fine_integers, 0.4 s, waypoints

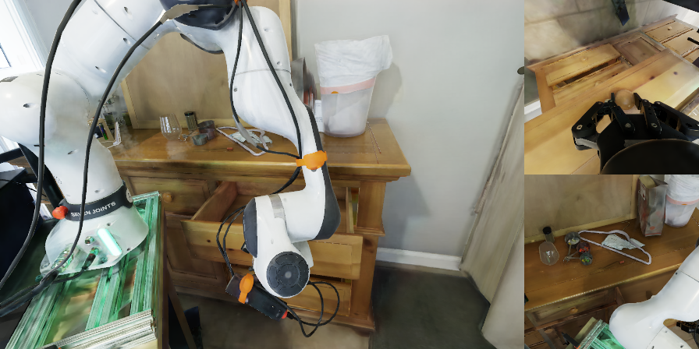R 342 -56 -187, 7 78 -62, -70 48 52, 46. Camera 218 -586 349, 24 86 -46, 94 -32 -10
34186,-5561,-18728,-9210,23468,10930,4597

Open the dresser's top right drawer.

33066,-6994,-18725,-9318,23538,10969,578
